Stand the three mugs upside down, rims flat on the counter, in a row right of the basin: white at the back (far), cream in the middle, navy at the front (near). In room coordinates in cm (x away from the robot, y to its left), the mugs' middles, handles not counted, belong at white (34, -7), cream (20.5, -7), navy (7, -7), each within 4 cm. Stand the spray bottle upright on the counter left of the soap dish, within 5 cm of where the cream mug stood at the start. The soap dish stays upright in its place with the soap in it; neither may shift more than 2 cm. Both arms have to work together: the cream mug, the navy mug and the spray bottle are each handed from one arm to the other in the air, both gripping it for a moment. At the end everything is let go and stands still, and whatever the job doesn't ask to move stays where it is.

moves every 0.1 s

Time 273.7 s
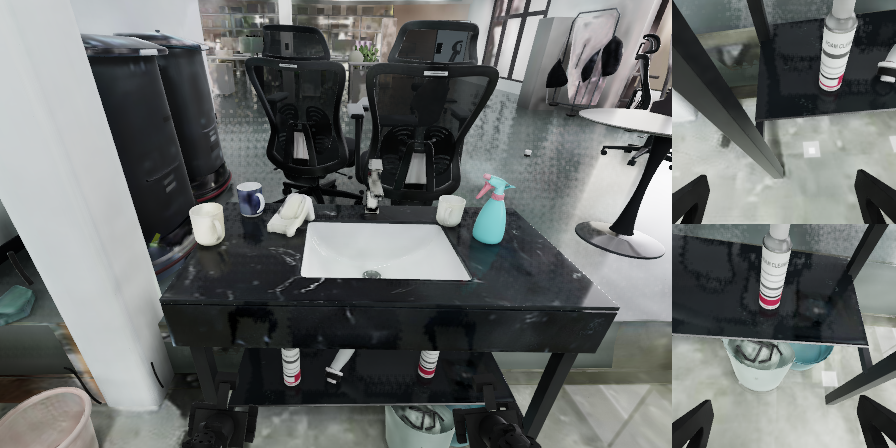C528 R584684367507559581599485502089e578658215 L444683366494559581599511499089e451658214 E500529

R500499497 L498498498499499499500 B500500502
R499496496502500501500 L495498497498497499500
R498492490503500502500 L490493493496494498500
R497491484504500503500 L487491490494491496500
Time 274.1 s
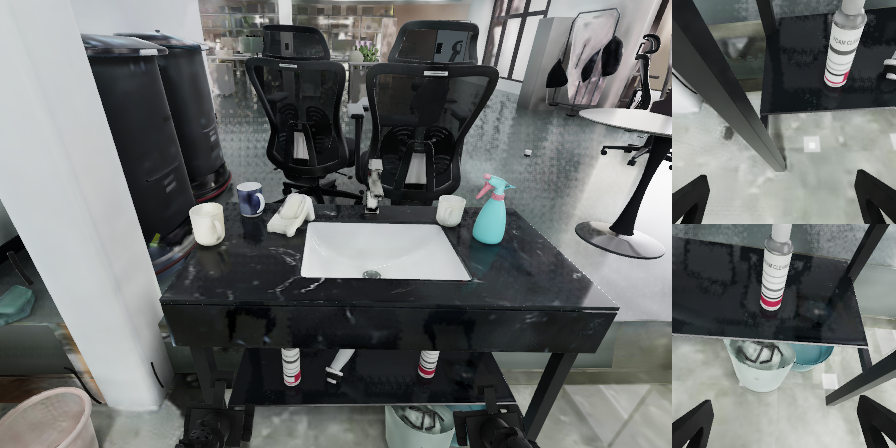C528 R583682365506557582599485503089e578658211 L441681364491562578600509504089e453658214 E500529

R495488477506500504500 L482486486492488495500
R494487472506500505500 L480483483491487494500
R493486468506500505500 L480481482490486493500
R493485467507500505500 L479480482489486493500e389482505
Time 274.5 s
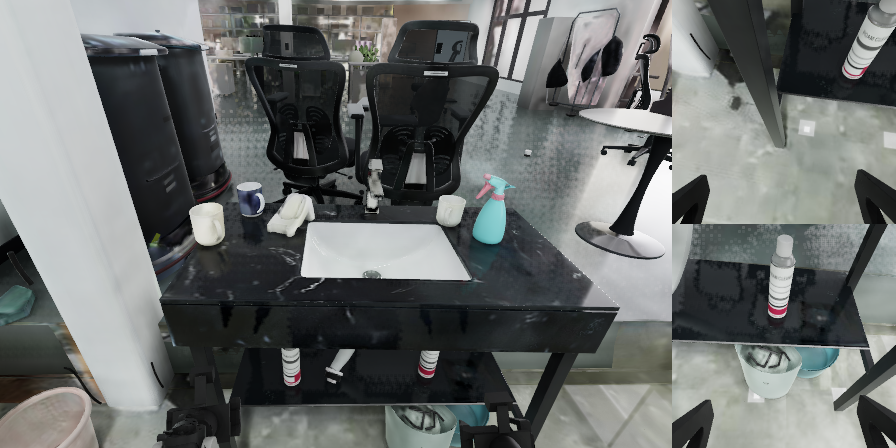C528 R581676354503549587600491502089e576657199 L436676359486569571598501519089e454658214 E500529

R493484468508500505500 L469476479486485495500e376477509
R493485468507500506500 L457471472483482495500e381472513
R493481472506500505500 L459462471483484495500e404465511
R495477476505500504500 L463456472485487495500e425459507
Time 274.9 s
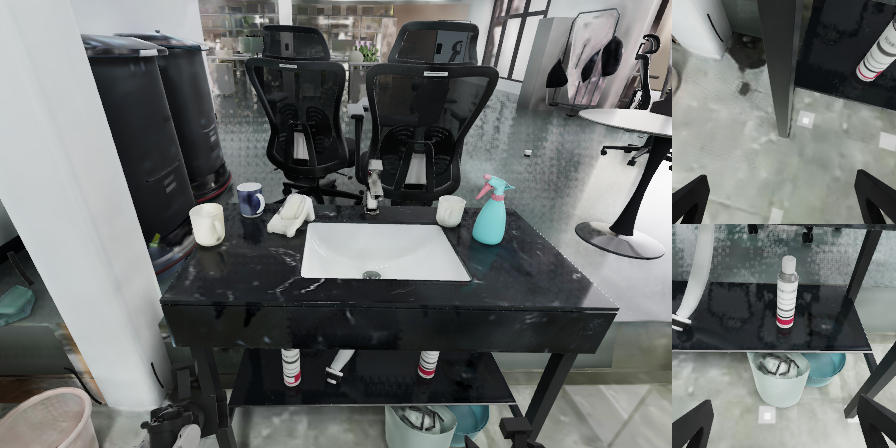C529 R578671344501541591600497501089e572653187 L429671358482575564596497529089e433654217 E500529

R497481486503500503500 L471463475485489497500e446455505
R498473491 L474458482488493499500e459455503
R498465492501500502500 L479455491496498500500e470457502
R498469496 L489467499497499501500
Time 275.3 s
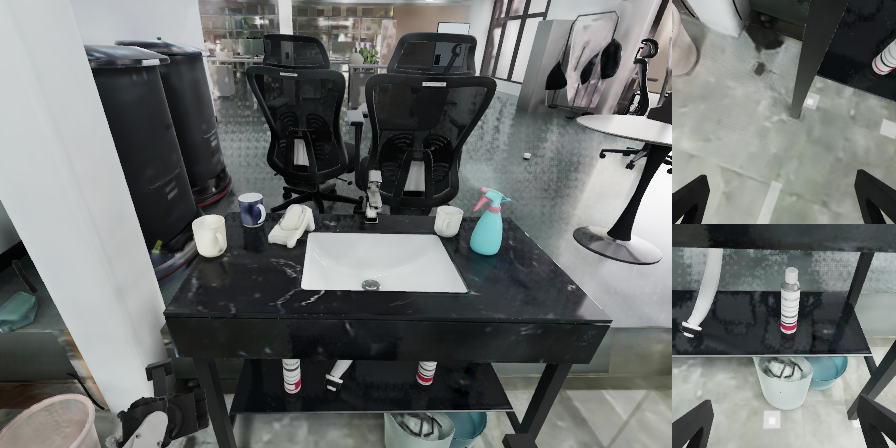C528 R576670342499538592600499502089e571651183 L420665353480581556593498537089e419649219 E500529

R499465498 L492467500497498501500
R498461499 L494464500500500500500
R498467500 L494471499498499500500
R498463501 L490467500
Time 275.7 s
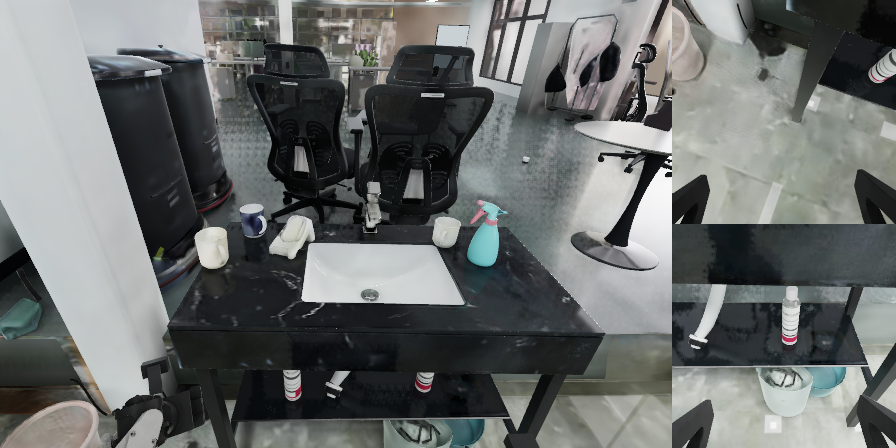C528 R582670339499538593600499502089e577652180 L425666351479581556593498537089e424650217 E500529

R499458500 L490462500500500500500
R499466501 L491470500498499501500
R498462501 L489467500
R498459500e504468500 L491460500
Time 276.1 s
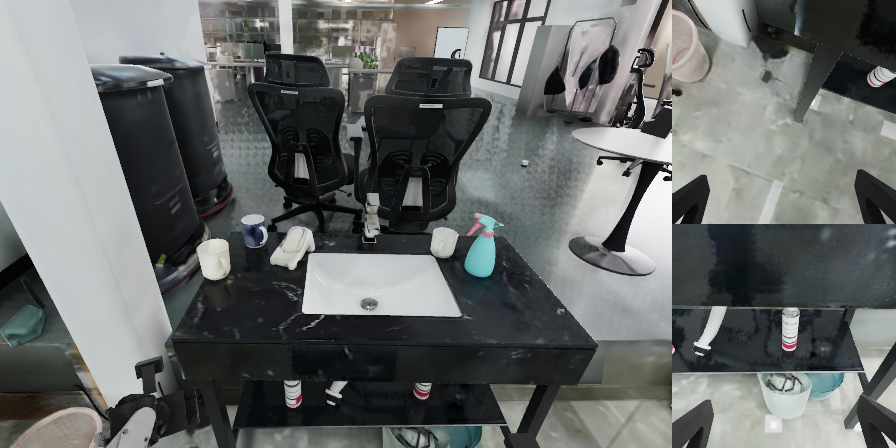C529 R578665337499538592600499501089e573648178 L419662349480581555593498537089e418644215 E500529

R497448501e505468501 L489455500501501500500
R499462502 L489467500498499502500
R499465501 L490467500497499502500
R499459500 L492463499500500500500
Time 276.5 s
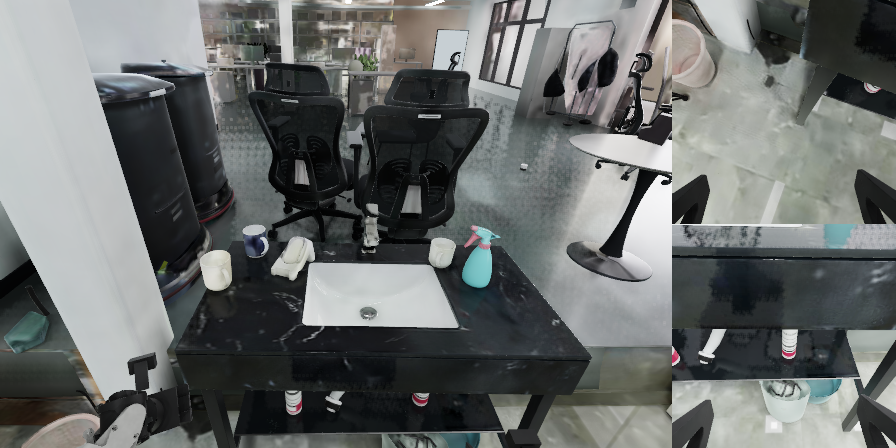C528 R578668342498538592600499503089e577653183 L416665351478581555592499539089e417648217 E500529

R498465501 L494471499498499500500
R498462502 L489466500
R498459501 L491461500
R498449501 L488455500501500500500
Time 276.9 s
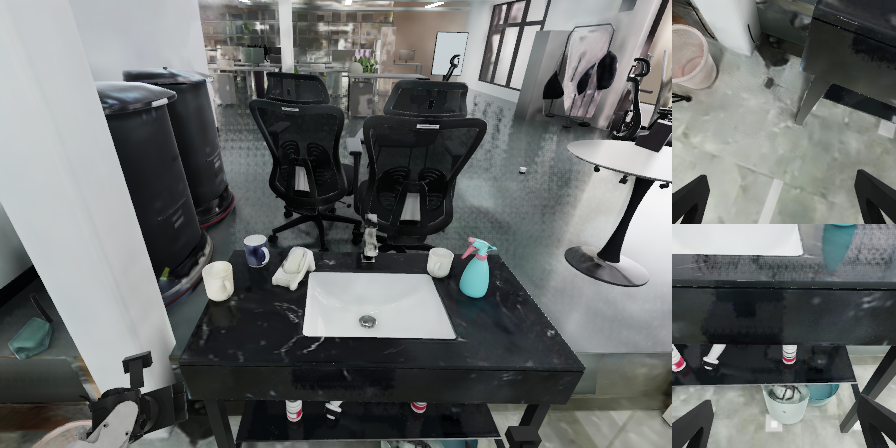C528 R577664339499539592600499502089e574652181 L413662351480581555593498537089e412645217 E500529

R499462501 L489467500498499501500
R499463501 L492468499
R498459501 L493463499
R497448501 L488455500501500501500
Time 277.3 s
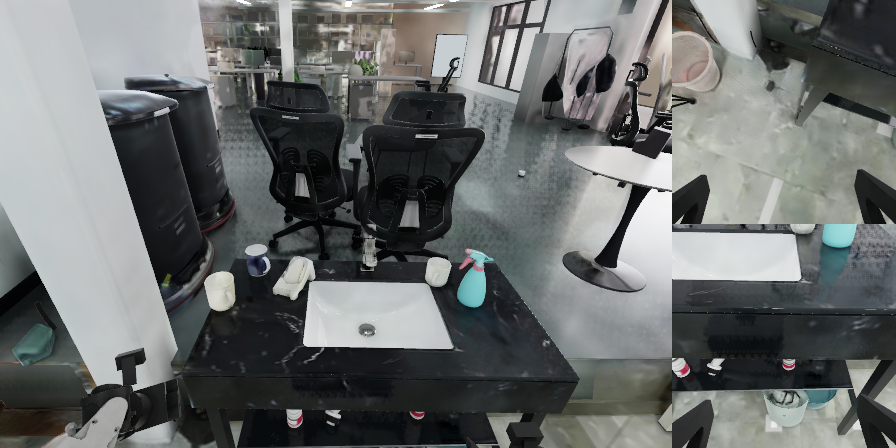C529 R575665337499539592600499501089e571655179 L409665350481581555593497536089e406647216 E500529

R498461502 L488467500499498502500
R498462502 L491468499498498501500
R498459501 L493464498
R497449501 L490456499500501500500
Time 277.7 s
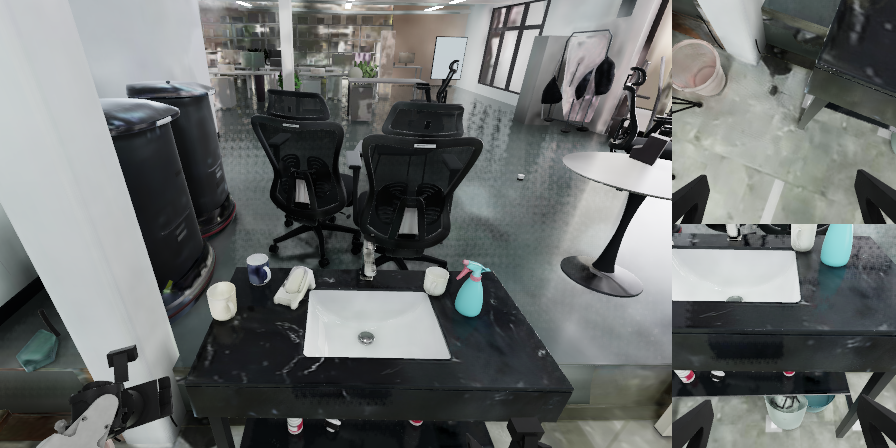C528 R576656338499539592600499501089e573651181 L407657351480581555593497537089e406641217 E500529

R498462502 L490467499498499501500
R498462503 L489468500498498502500
R498458501 L493465500
R498450501 L493464500
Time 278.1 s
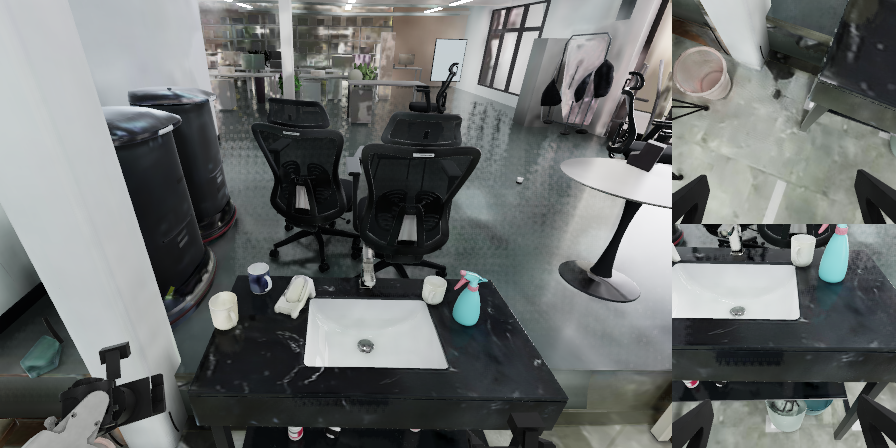C529 R575656339498539592600499502089e574654182 L404658350479581555593498538089e404642216 E500529

R497447502 L491465499
R498461502 L492476499
R498474502 L495488499
R499485501 L498497499
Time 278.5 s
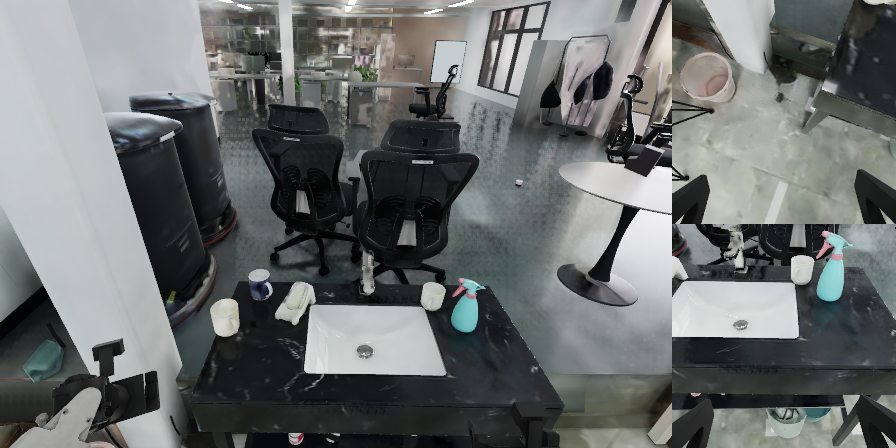C529 R575649338499538592600499501089e574653182 L402656351478580555593499538089e402640217 E500529

R499489501e505499502
R499489501e506499503
R498487502
R500488502
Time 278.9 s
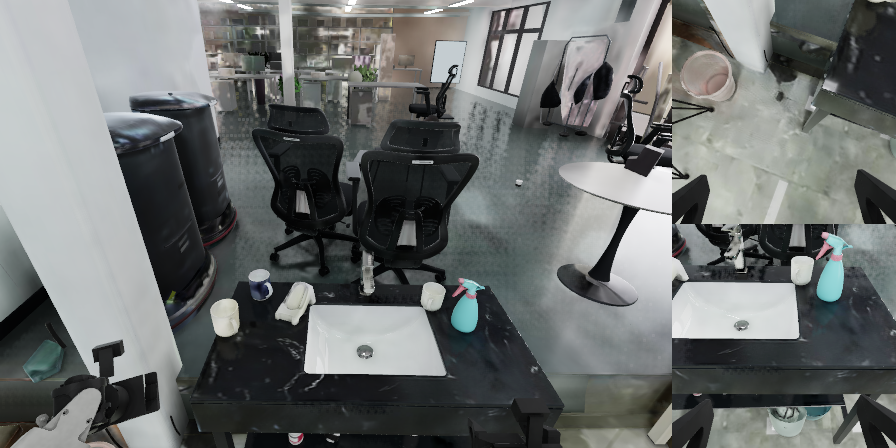C529 R575647338499539592600499501089e574654183 L402656351478581555593499538089e402640217 E500529

R500491502
R500494501
R500496501
R500496501
R500496501
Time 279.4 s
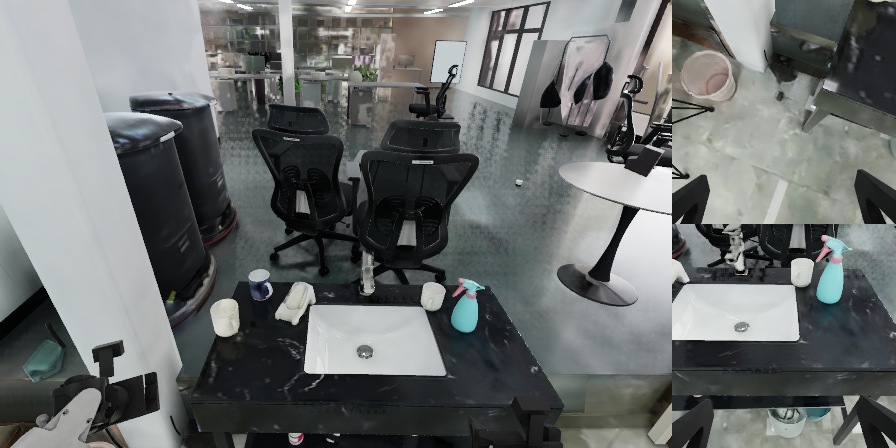C529 R575646339499538592600500501089e574654183 L402656351478581555593499538089e402640217 E500529

R500496501
R500496501 L500498500
R500497501 L500498500
L500498501
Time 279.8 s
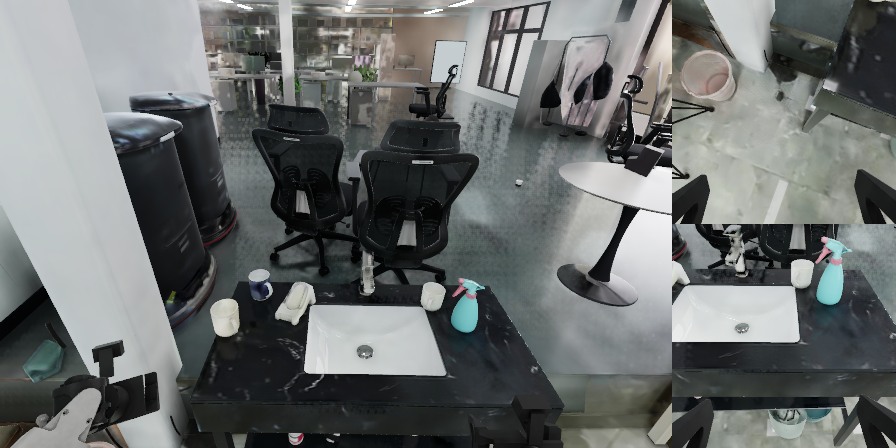C529 R575645339499538593600500501089e575654184 L402656351478581555593499538089e402640217 E500529

L501498501
L500498500
L500497500
L500497500
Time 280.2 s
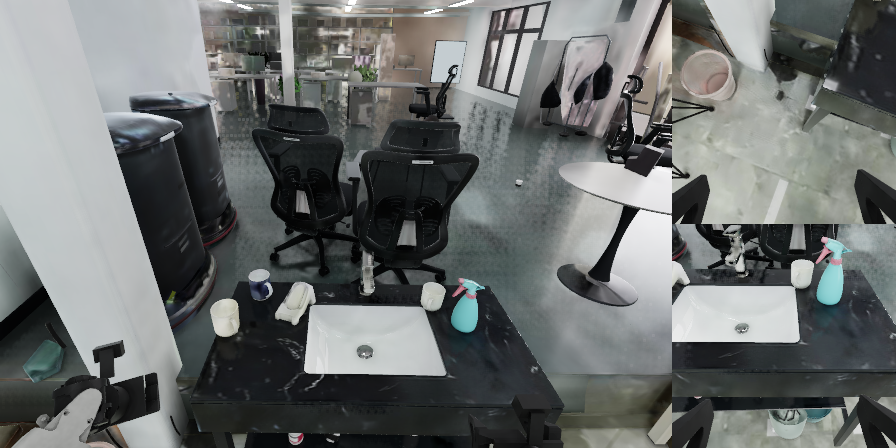C529 R575645339499538593600500501089e575654184 L402657350478581555593499538089e402640217 E500533

L500497500500500500500 E500648
L500498500 E500648
E500605
E500530
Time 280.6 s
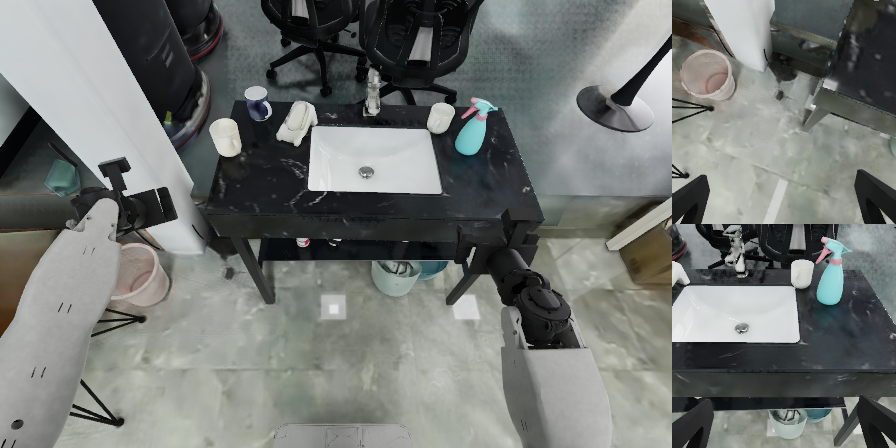C557 R575638339501538593600500499089e573646185 L403649354479581555593499536089e401633220 E500558

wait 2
B505498500
B509497500
B514495500
B517494500
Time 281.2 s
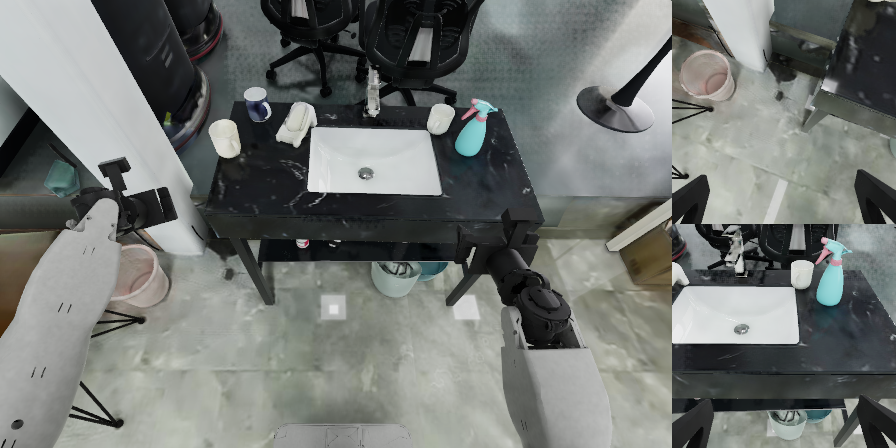C558 R577639334500538593600500500089e575648179 L405651347479581555593499537089e404634214 E500558

B519493500
B519493500
B519493500
B519493500
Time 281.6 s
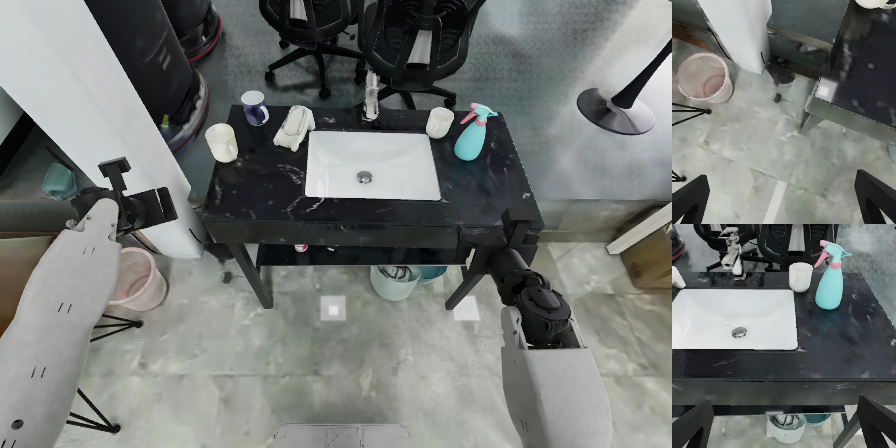C558 R574641337500538593600500500089e573649182 L402652350479581555593499537089e401635217 E500558

B519493500
B519493500
B519493500
B519493500
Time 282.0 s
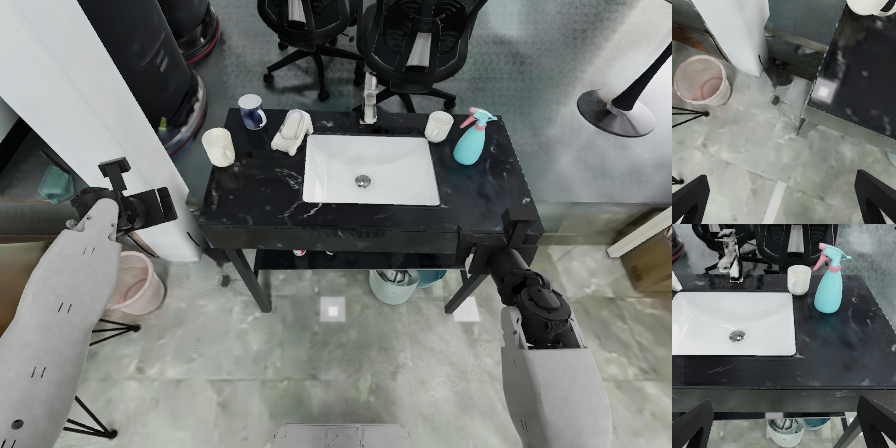C558 R575636335501538593600500499089e572645180 L403648349479581555593499536089e401631216 E500558

B518493500
B518493500
B518493500
B519493500
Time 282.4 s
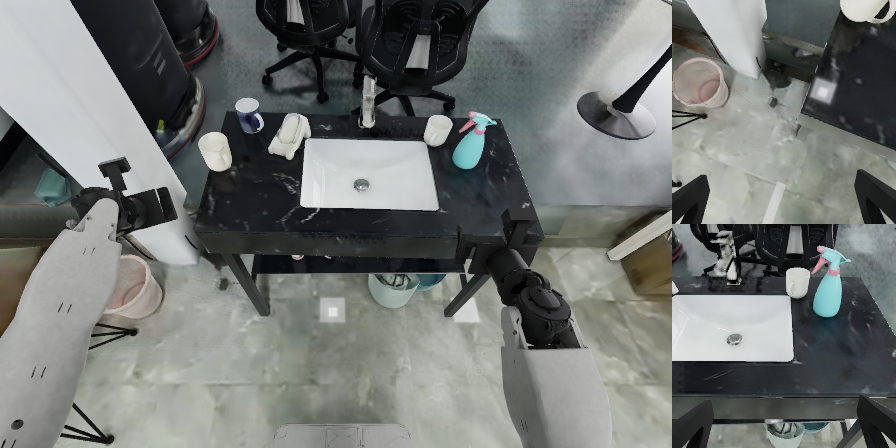C559 R575636336501538593600500499089e573644181 L403647351480581555593499536089e401631217 E500558

B519493500
B519493500
B519493500
B519493500
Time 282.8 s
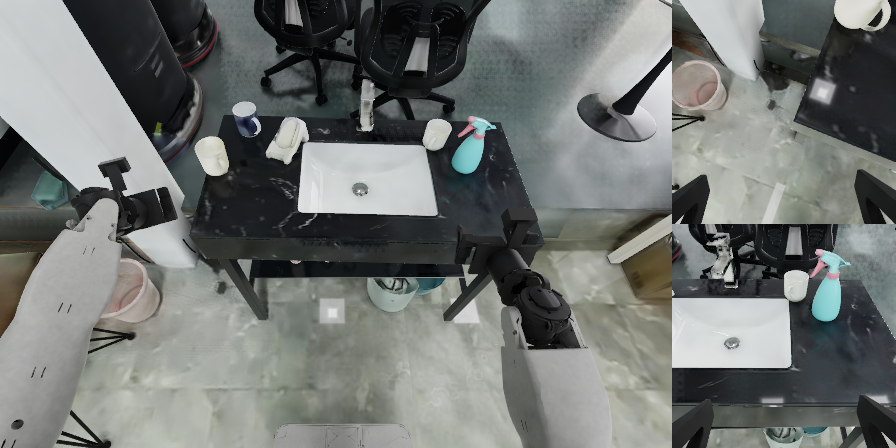C558 R576638335500538593600500501089e575647180 L404650347479581555593499537089e403633213 E500558

B519493500
B519493500
B519493500
B518493500
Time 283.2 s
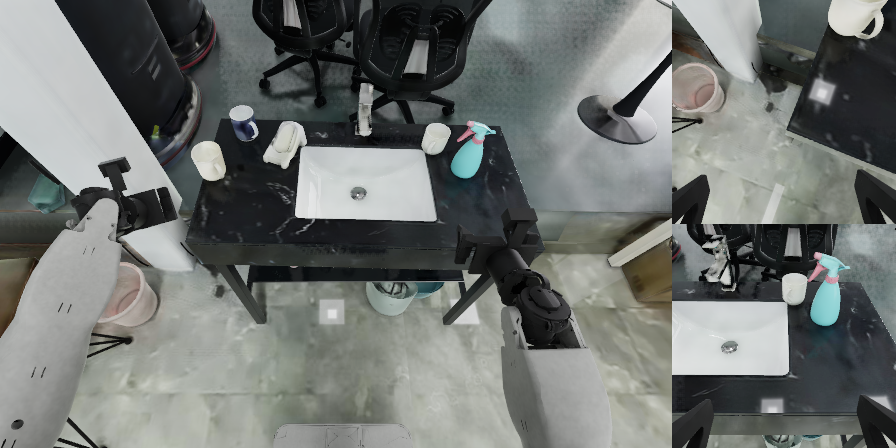C558 R577638335500538593600500500089e575647180 L405649349479581555593499536089e403633215 E500558

B518493500
B518493500
B519493500
B519493500
